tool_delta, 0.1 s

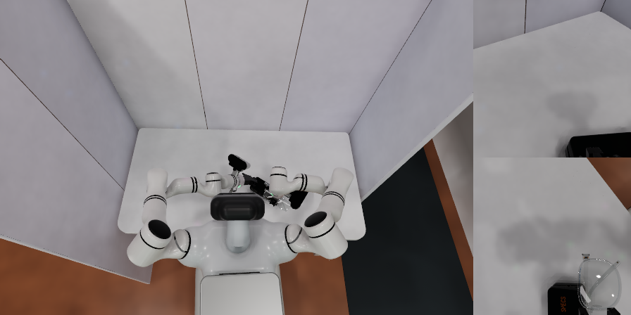R 168 1206 443, 10 98 15, -57 18 -80, 27. L 74 1252 558, 52 77 38, 74 -18 -65, 0. Camera 1336, -1 88 48, 100 1 0

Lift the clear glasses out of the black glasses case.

R500500500500500500473 L490502496499499499500
